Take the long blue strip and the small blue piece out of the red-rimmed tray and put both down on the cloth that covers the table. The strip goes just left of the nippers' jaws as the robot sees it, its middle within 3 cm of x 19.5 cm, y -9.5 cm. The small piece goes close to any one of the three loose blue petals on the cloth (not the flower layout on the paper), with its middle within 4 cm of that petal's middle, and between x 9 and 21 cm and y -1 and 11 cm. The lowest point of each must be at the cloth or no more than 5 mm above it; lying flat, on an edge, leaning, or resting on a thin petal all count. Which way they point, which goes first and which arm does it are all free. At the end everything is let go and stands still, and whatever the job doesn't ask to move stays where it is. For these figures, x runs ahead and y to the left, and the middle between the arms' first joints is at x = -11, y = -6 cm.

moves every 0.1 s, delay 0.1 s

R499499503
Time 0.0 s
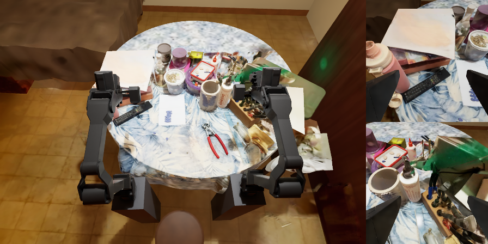C559 R575667395500562579600502498086 L434663382494560580600499508087

R495498510500498500500
R490496520499495500500
R484495530499493500500
R478495538500491500500
R473498545499489499500
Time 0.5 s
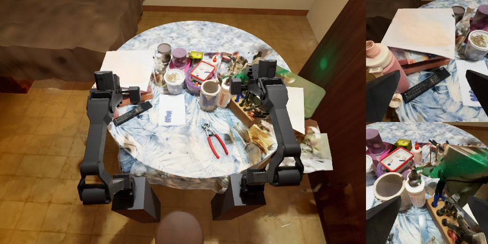C559 R570666404494563578600503506086 L434664382494560580600499508086

R469501551499488499500
R463507554499487499500
R459513555499487500500
R456518554500486500500
R455524551499486500500
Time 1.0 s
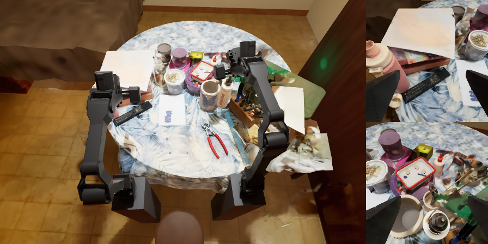C559 R551671430478564573596503527086 L434664382494560580600499508086

R455529546499487500500
R456531540500488500500
R459532534500489500500
R464530527500490500500
R470527520500492500500
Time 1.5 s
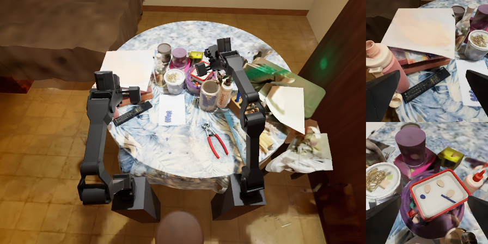C559 R528687451462565565588504547086 L434664382494560580600499508086

R477520514500494500500
R487512509501497500500
R495504503
hold
hold
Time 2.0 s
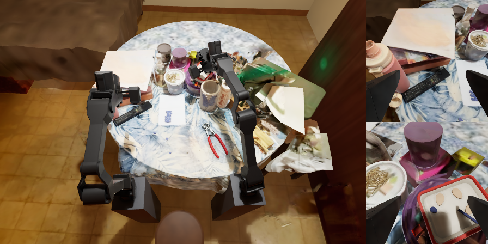C559 R520695455457565563584504553086 L434664382494560580600499508086

hold
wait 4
R500507502499500499460
R499512504499500499460
R499514505499500499460
R499510503499500500460
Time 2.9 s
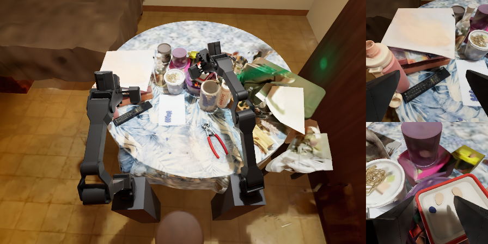C559 R520698456458566562585504553039 L434664382494560580600499508086

R499509501499500499471
R500510501498500499483
R498513500498499498500
R499512500498499499500
R500512500498500498500
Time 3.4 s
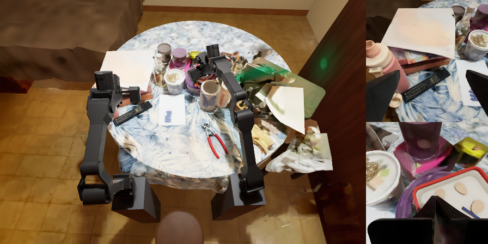C559 R520704457459569560585504553000 L434664382494560580600499508086

R500512500497500498500
R499507500
R499505500
R501505501499500499500
R500506500
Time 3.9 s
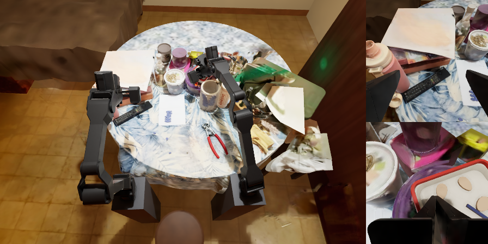C559 R520708457461571558585503553000 L434664382494560580600499508086

R500504500
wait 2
R500500501
R501501501
R503499502
R504500503501500501500
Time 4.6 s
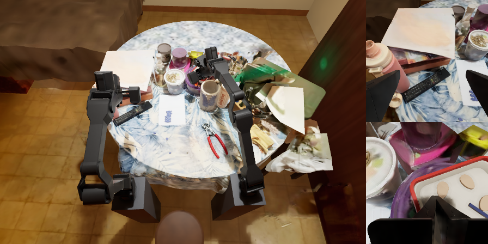C559 R520709457461572557584503553000 L434664382494560580600499508086

R504500504
R504499504
R502499503
R501502502
R502500502500500501500
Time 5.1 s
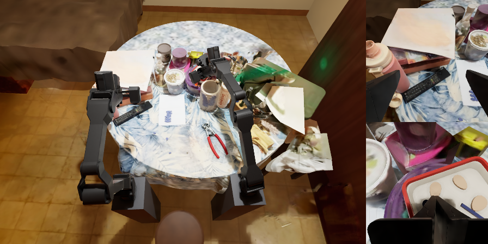C559 R522709458461571558585503553000 L434664382494560580600499508086

hold
hold
R500496501501500500500
R499493500
R499490500501502501526
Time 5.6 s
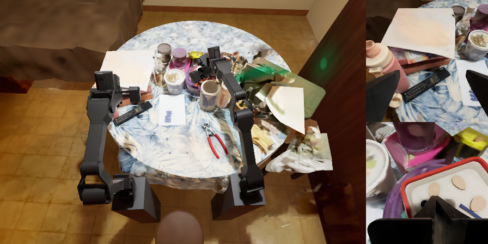C559 R522709459460570559584504553000 L434664382494560580600499508086

R499486499501504501526
R500491500501504500520
R500496500
hold
hold
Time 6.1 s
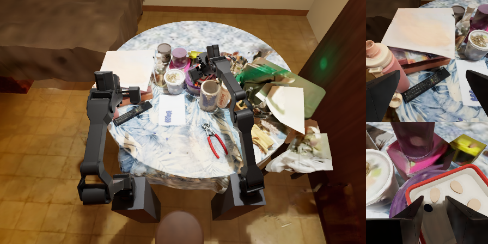C559 R522705458462569561586503550027 L434664382494560580600499508086

R502501501
hold
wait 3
R498501499500498500490
R497502499500497500490
R496504498499496500500
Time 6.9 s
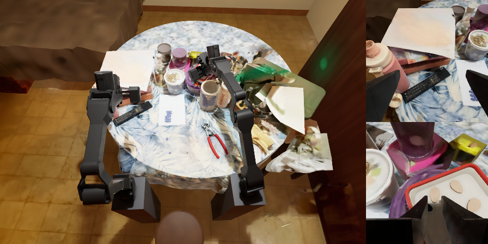C559 R522705458461569561586503551016 L434664382494560580600499508086

R496503498500496500500
R496502498500496500500
R498502499
R499503500
R500504500
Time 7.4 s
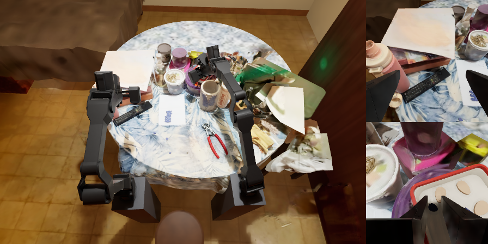C559 R520706457458569559583503556017 L434664382494560580600499508086

R500504500499499500500
R500504500
hold
hold
hold
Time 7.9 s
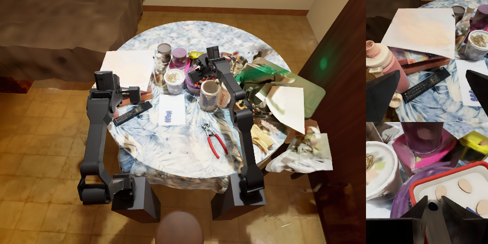C559 R520708457457570558583504556017 L434664382494560580600499508086

hold
R499503500
R500506500
R500507500
R500505500
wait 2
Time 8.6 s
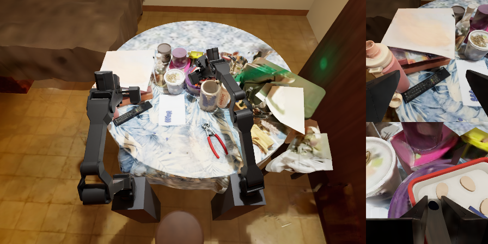C559 R520710457457570558583504556017 L434664382494560580600499508086

R500500500499500499495
R500500500499500499495
R500500500500500500494
R500500501500500500495
R500501500500500500495
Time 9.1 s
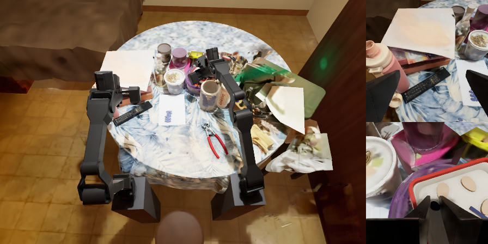C559 R520710457458570557582504556011 L434664382494560580600499508086

R500499500500500500495
R500501500500500500495
R501499501500500500495
R501496500500500500506
R501492500
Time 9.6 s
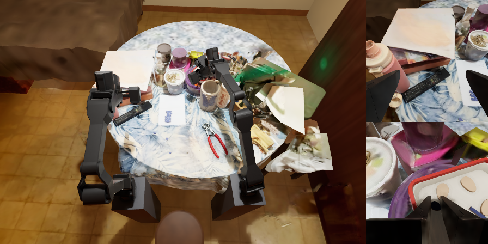C559 R520710458458570557583504556009 L434664382494560580600499508086

R499487500502500501500
R500485500503500502500
R500484500503500502500
R495486499503500502500
R492489498
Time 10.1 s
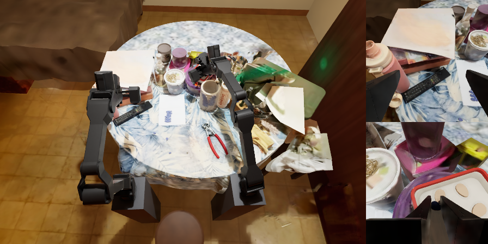C559 R520704458456567560582503557009 L434664382494560580600499508086

R489489497502500502500
R489488498503500502500
R490488498503500502500
R491489498
R495493499
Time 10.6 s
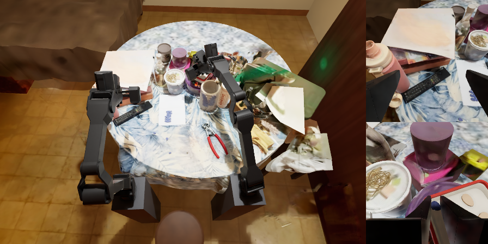C559 R515698457455564562582503557009 L434664382494560580600499508086

R498498499
hold
hold
hold
hold
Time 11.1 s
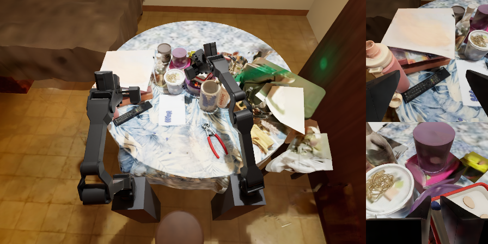C559 R514697457455563563582503557009 L434664382494560580600499508086

R498500499
R492501494
R482503487499499500500
R474506480
R469508473498498500500
R465510466498498499500
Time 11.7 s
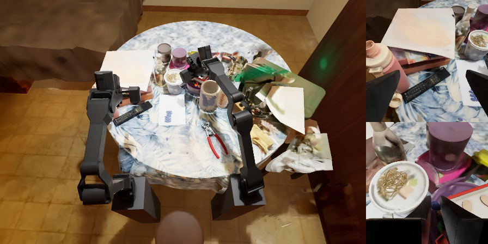C559 R506699451454564561582504558009 L434664382494560580600499508086

R463513459498498499500
R462515452498498499500
R463517446498497499500
R467518441498497499500
R472519437498497498500
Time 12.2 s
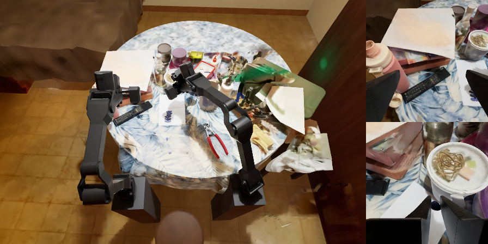C559 R488706428453567557579504561009 L434664382494560580600499508086

R477520435498498498500
R483520434499498499500
R489521435499498499500
R495521437500498499500
R501520441500498499500
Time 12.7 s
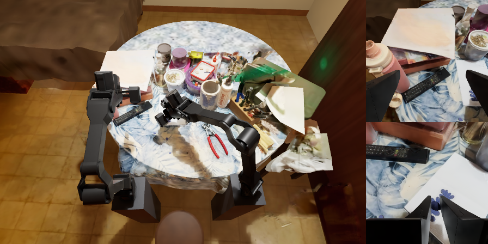C559 R478716395452570553576503564009 L434664382494560580600499508086

R504518446500498499500
R508516454500498499500
R509514461
R509512469501498500500
R507509477
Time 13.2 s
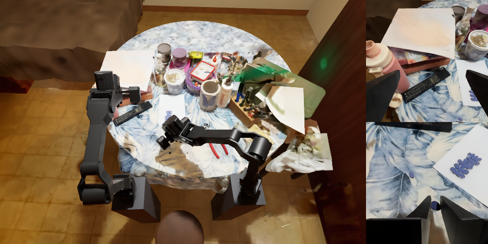C559 R481724370452570552574502567009 L434664382494560580600499508086

R504504488
R502501495
hold
hold
hold
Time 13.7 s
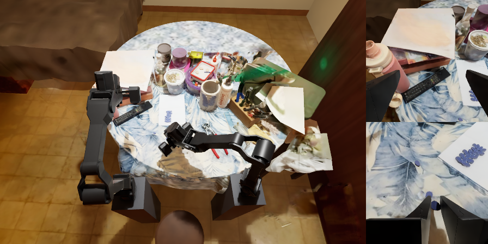C559 R482725366451570552574501568009 L434664382494560580600499508086

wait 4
R499506501
R499512501
R501516501
R501516501
R500511501
R500509500
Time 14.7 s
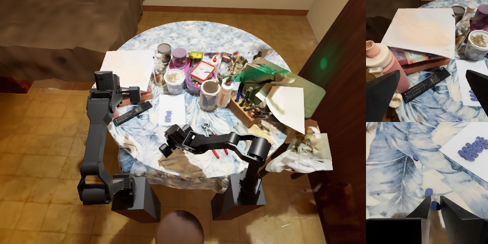C559 R482731366451570552574501568009 L434664382494560580600499508086

R500509500
R500509500
R500506500
R500504500
R500503500
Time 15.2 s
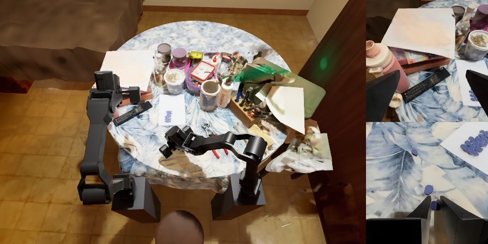C559 R482734366451570552574501567009 L434664382494560580600499508086

R500502500500500500514
R500501500500500500511
R500501500500500500505
hold
hold
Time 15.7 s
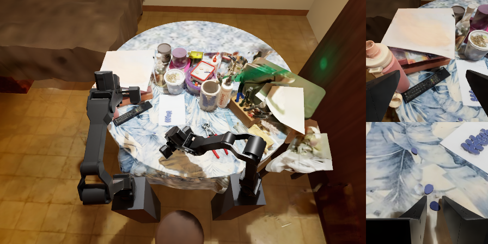C559 R482734366451570552574501567019 L434664382494560580600499508086

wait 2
R501496500
R500492499
R499487500500500500526
R499484501500500500526
R500484501500500500514
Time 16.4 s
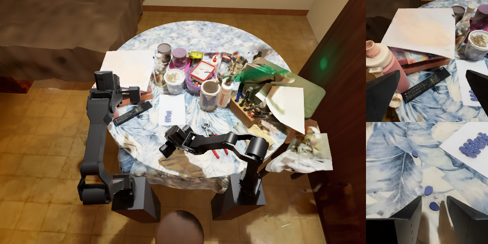C559 R482731366451570552574501567040 L434664382494560580600499508086

R500484500
R499485500
R498484500
R499484500
R499482501
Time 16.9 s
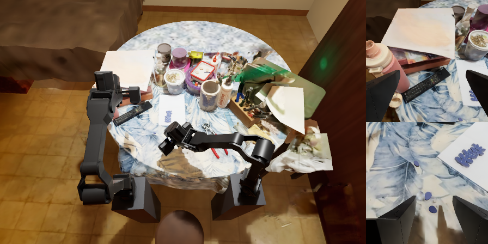C559 R482724366452570552574501567047 L434664382494560580600499508086

R499484500
R499486501
R499491500
R500496499
R500498500
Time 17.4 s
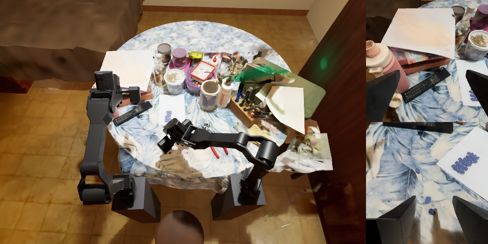C559 R482719366451570552574501567047 L434664382494560580600499508086

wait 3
R499498503
R497496510500501501500
R496493521500503501500
R495489532500504500500
R496485541500505500500
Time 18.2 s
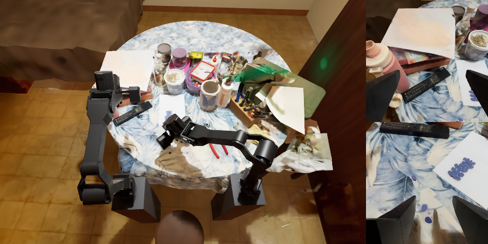C559 R481716372452570553576502565047 L434664382494560580600499508086

R498483549500505501500
R502483558500506501500
R506482564500507501500
R512482569501508500500
R519482572501508500500
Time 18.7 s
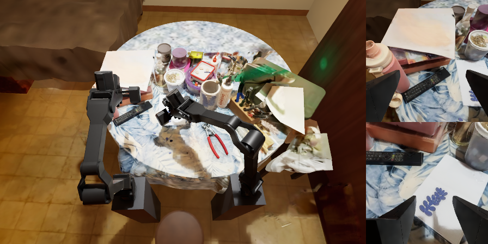C559 R482708400457569558582503557047 L434664382494560580600499508086

R526482572501508501500
R533484571501508501500
R539486568502508501500
R544487564502507501500
R547489558501507501500
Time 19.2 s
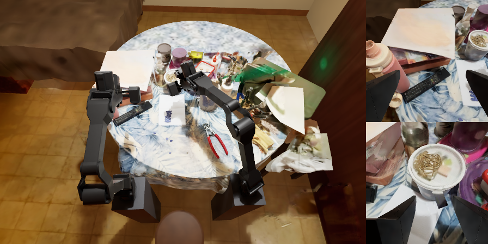C559 R499701435465567566589503545047 L434664382494560580600499508086

R547491550501507500500
R546492542502506500500
R542494534502505500500
R536497526501504500500
R527497518501503500500
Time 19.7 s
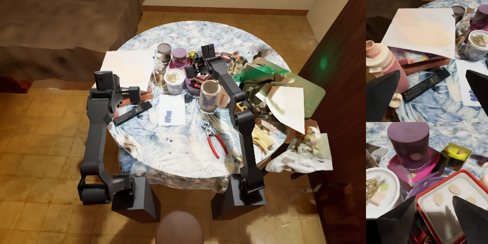C559 R522697458472565571594503535047 L434664382494560580600499508086

R515500510
R506500504
hold
hold
hold
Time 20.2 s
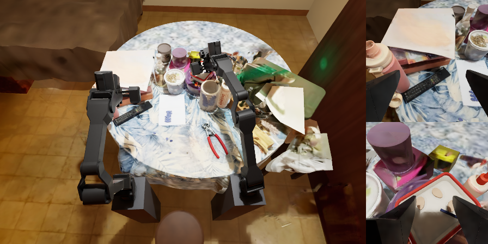C559 R528697461473564571594503533047 L434664382494560580600499508086

hold
R503505503499501500495
R506510505499501500495
R508514506499500499492
R506511504499500499492
R506510503498500499492
R507511502497500500492
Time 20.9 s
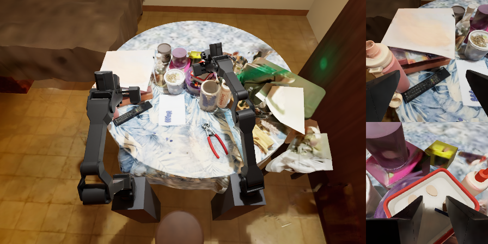C559 R530701463474566571594502533030 L434664382494560580600499508086

R507513502497500499492
R506513501497500499492
R503512501497500499492
R503510501498500499492
R501508500499500499495
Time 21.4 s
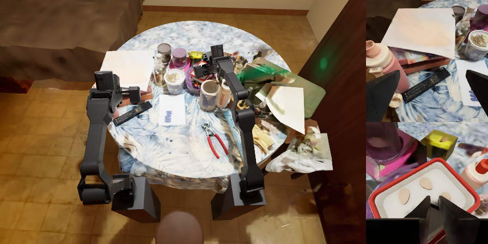C559 R533707463474569567594503533012 L434664382494560580600499508086

R501507500499500500495
R501505500500500500496
R501504501
R499503500
R499502500
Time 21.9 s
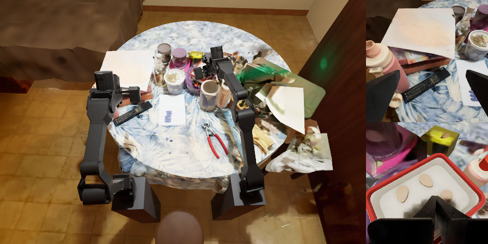C559 R533709463474570567594503533000 L434664382494560580600499508086

R498501500
R493502500500500500506
R489501500
R492501500
R493501498500498500500
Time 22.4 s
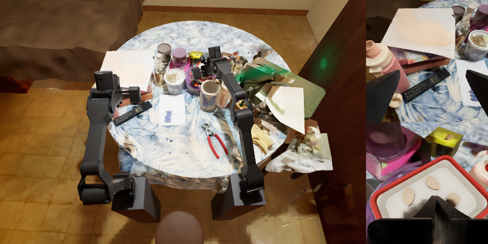C559 R530709463474569567594502534000 L434664382494560580600499508086

R493501497499497500500
R494502497
R493502496499497500500
R493502495500496500500
R495502496500497500500
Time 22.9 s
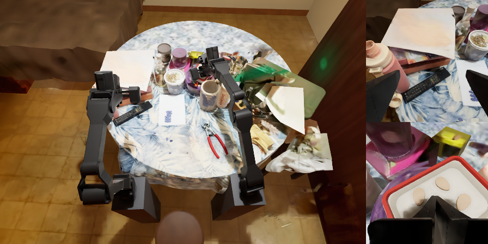C559 R526709462471570566593503537000 L434664382494560580600499508086

R498502498499498500500
R498502498499498500500
R499501498
R500503499
R500497500
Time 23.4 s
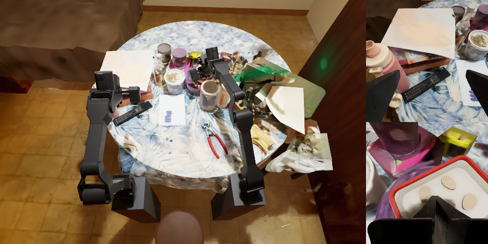C559 R525709461469570565591503540000 L434664382494560580600499508086

R501495500
R502494500500500500538
R503497500500500500538
R503498500500500500526
R505498500500501500505
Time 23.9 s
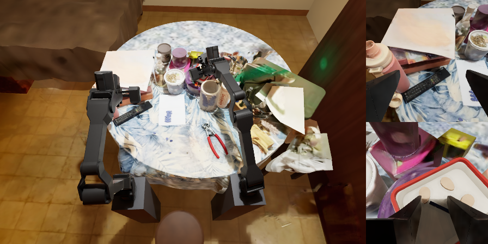C559 R525708461469570564591503541036 L434664382494560580600499508086

R505497501
R504497500500501500500
R504497500
R505498500500502500500
R505498501
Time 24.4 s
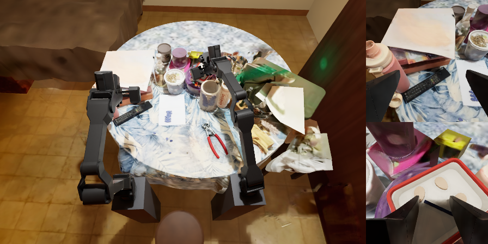C559 R527707461470570565592503540039 L434664382494560580600499508086

R505498501
R504498501
hold
hold
hold
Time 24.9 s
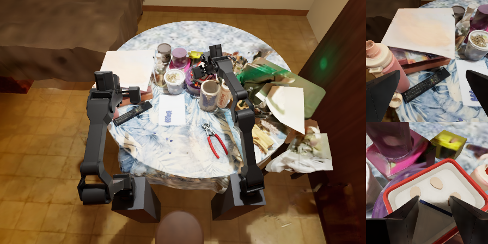C559 R529706461471570566592503538039 L434664382494560580600499508086

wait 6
R499503500500499500500
R498507500499497499500
R498508500499497499500
R499508500
R500506500
R499506500
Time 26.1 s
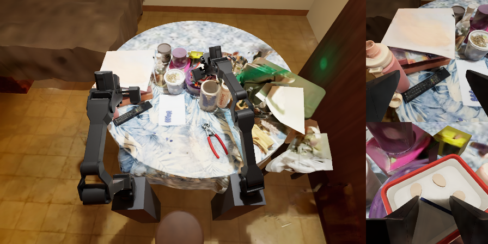C559 R529709461469571564591502541039 L434664382494560580600499508086

R500504500
R500503500
hold
hold
R500501500499500500495
